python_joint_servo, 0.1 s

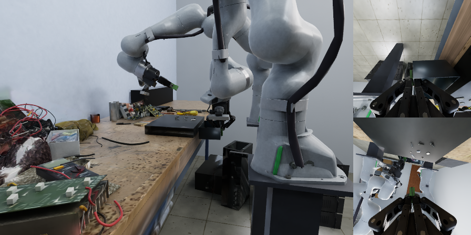R joints 32 48 -28 -74 27 53 -9, 435 -154 203, -89 2 -45, 8 -97 -21, 1. L joints -30 23 -34 -155 -26 190 -126, 193 -72 6, -1 -28 -96, 100 5 -2, 3. Camera 98 987 275, 27 -94 -19, -96 -28 0
right.servo_j([0.557, 0.845, -0.481, -1.293, 0.464, 0.928, -0.160])
right.gripper.move(0.001)
left.servo_j([-0.517, 0.403, -0.602, -2.703, -0.454, 3.315, -2.204])
left.gripper.move(0.003)

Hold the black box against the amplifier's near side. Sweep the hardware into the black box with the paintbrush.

right.servo_j([0.546, 0.904, -0.475, -1.256, 0.496, 0.918, -0.092])
right.gripper.move(0.000)
left.servo_j([-0.497, 0.460, -0.595, -2.658, -0.422, 3.339, -2.173])
left.gripper.move(0.000)
